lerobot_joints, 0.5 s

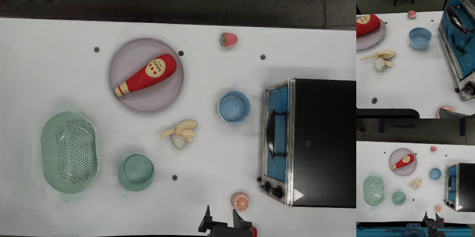R joints -36 58 42 -25 -22 -19, 261 -124 177, 79 -10 -61, -12 -99 0, 74. Camera 516 27 1046, 2 -2 -100, 2 -100 2
{"j1.pos": -35.5, "j2.pos": 58.4, "j3.pos": 42.0, "j4.pos": -24.8, "j5.pos": -22.0, "j6.pos": -18.5, "grip.pos": 100}

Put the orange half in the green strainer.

{"j1.pos": -52.9, "j2.pos": 64.5, "j3.pos": 32.8, "j4.pos": -15.0, "j5.pos": -34.1, "j6.pos": -32.8, "grip.pos": 100}
